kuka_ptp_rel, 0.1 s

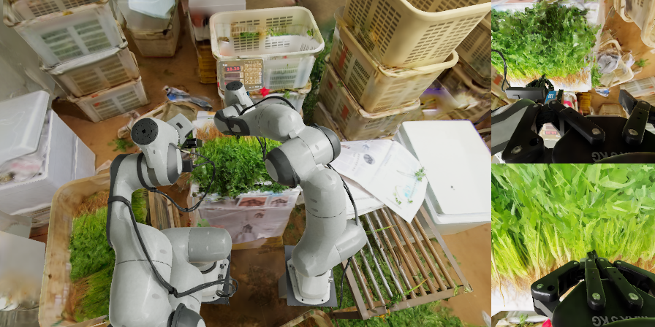R joints 29 29 1 -100 -1 128 29, 580 98 180, 0 -1 -100, -3 100 -1, 2. L joints 2 -63 10 -160 4 125 7, 348 280 441, 47 -2 -88, -1 100 -3, 88. Camera -183 29 1231, 50 2 -87, 2 -100 -2

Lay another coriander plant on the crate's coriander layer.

R: PTP_REL {A1 -0.02, A2 -0.03, A3 0.08, A4 0.12, A5 -0.03, A6 -0.18, A7 0.07}
R: GRIP(27.9)
L: GRIP(87.6)
